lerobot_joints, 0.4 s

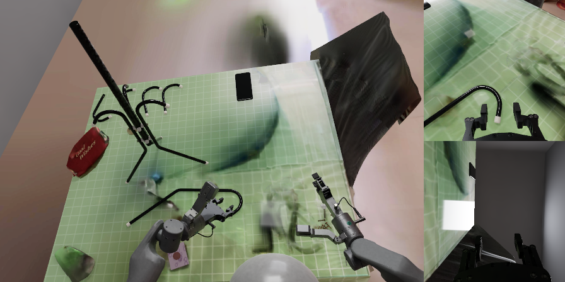R joints 16 61 -56 -114 -37 31 -15, 492 -151 163, 94 34 -5, 2 10 100, 49. L joints -10 56 21 -119 -51 45 -10, 443 161 135, 60 -52 -61, -65 -76 1, 39. Camera -4 1 1206, 55 16 -82, 1 -98 -18
{"right_j1.pos": 16.2, "right_j2.pos": 60.8, "right_j3.pos": -56.3, "right_j4.pos": -114.5, "right_j5.pos": -37.2, "right_j6.pos": 30.7, "right_j7.pos": -15.0, "right_grip.pos": 70, "left_j1.pos": -9.6, "left_j2.pos": 56.0, "left_j3.pos": 21.0, "left_j4.pos": -119.2, "left_j5.pos": -51.0, "left_j6.pos": 45.4, "left_j7.pos": -10.2, "left_grip.pos": 55}

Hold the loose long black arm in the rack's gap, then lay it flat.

{"done": true}
